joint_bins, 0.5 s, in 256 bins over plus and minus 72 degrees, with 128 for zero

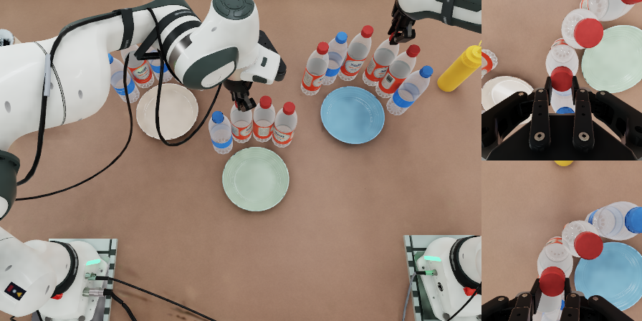R joints 17 12 -3 -109 0 122 106, 589 -374 224, 0 -2 -100, -100 3 0, 31. L joints -32 15 -19 -108 6 122 9, 398 54 227, 1 0 -100, -89 -46 -1, 29. Camera -32 37 1048, 31 1 -95, -1 -100 -2

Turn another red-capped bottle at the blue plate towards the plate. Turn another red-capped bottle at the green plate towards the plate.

133 127 123 127 129 129 185 0 133 129 122 128 129 127 174 0
